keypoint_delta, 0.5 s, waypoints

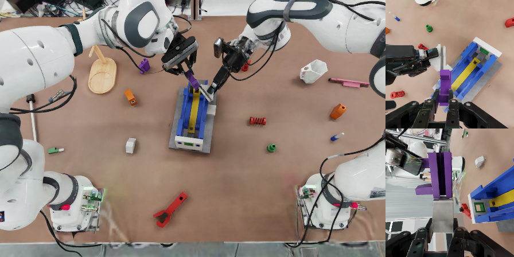R 67 757 421, -60 28 -75, 10 96 27, 32. L -19 711 473, 38 91 -18, -81 24 -54, 17. Camera 1039, 0 94 34, 100 0 0

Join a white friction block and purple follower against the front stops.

R499501499496528515489466497 L498499503516494508488502490
